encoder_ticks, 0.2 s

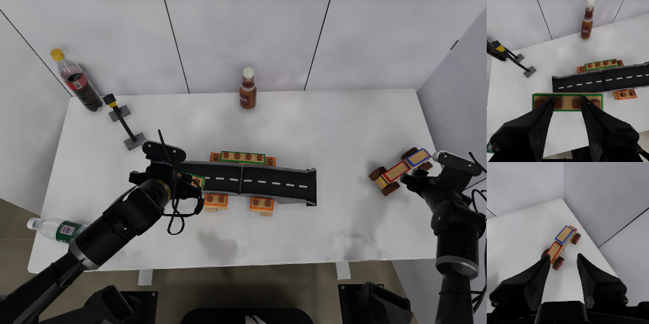R joints -28 58 -43 2 31 -3, 271 -436 178, 66 -31 -68, -43 -90 -1, 47. L joints -47 68 -67 28 65 -39, 271 160 226, 60 -7 -80, -24 -97 -10, 44. Camera 2 13 852, 43 -1 -90, -2 -100 0
1731,2706,1564,2068,2406,2016,47,1519,2825,1289,2370,2782,1604,44

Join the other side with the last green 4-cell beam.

1731,2706,1564,2068,2406,2016,48,1488,2912,1238,2334,2793,1545,33
